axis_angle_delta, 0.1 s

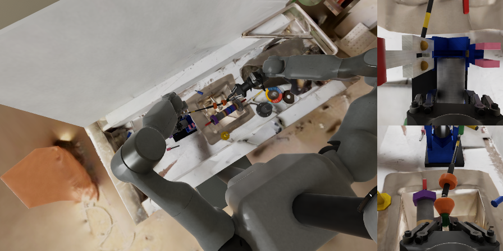R 425 -195 113, 2 64 -77, 100 -4 -1, 13. L 440 149 109, -16 3 -99, -99 4 16, 48. Camera 264 182 1069, 16 -9 -98, -52 -85 0

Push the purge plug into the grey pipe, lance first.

right position: 0.0 -0.8 0.2; rotation: -0.21 -0.81 -0.54 0.2; gripper: 0.0
left rotation: -0.50 -0.19 -0.85 0.1; gripper: 3.7
